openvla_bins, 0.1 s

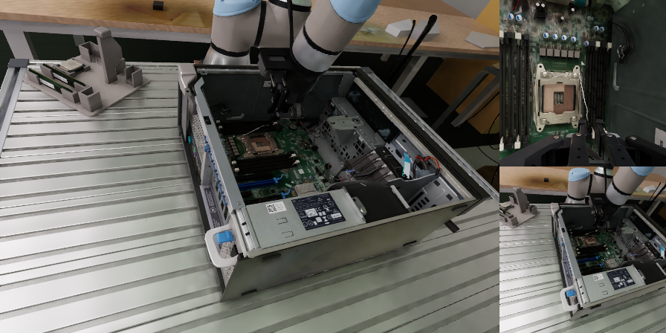R 58 -124 627, -27 39 88, -25 -91 33, 15. Camera 470, 20 -65 -73

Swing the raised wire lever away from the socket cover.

128 128 128 128 128 128 40
